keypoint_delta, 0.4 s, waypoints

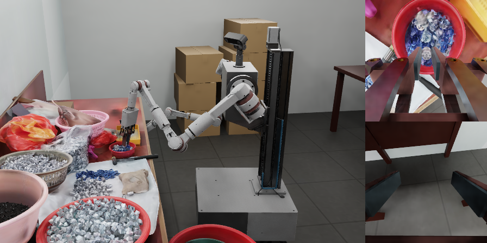R -350 1074 2567, -77 63 0, 1 1 100, 77. L -297 801 1877, -19 98 8, 57 4 82, 16. Base. Head 32 38. Camera 880, 0 34 94, 100 0 0

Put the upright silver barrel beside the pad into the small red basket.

R500500500500500500500499500 L497521498492499487511500513 B500500500 E499500
